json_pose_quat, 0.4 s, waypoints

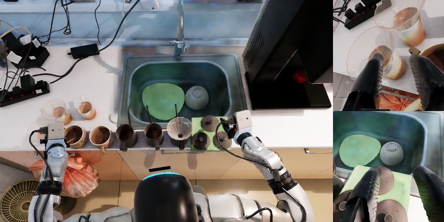R 287 -253 159, 87 11 -48, 12 -99 -1, 39. L 343 400 123, 79 39 -48, 13 -86 -49, 30. Camera 11 -5 862, 44 -4 -90, -14 -99 -3
{"right": {"position": [0.287, -0.253, 0.159], "rotation": [0.036, -0.858, -0.047, -0.510], "gripper": 0.039}, "left": {"position": [0.343, 0.400, 0.123], "rotation": [0.256, -0.859, 0.056, -0.441], "gripper": 0.030}}

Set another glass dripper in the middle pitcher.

{"right": {"position": [0.287, -0.252, 0.159]}, "left": {"position": [0.342, 0.405, 0.127], "rotation": [0.263, -0.857, 0.051, -0.440], "gripper": 0.031}}
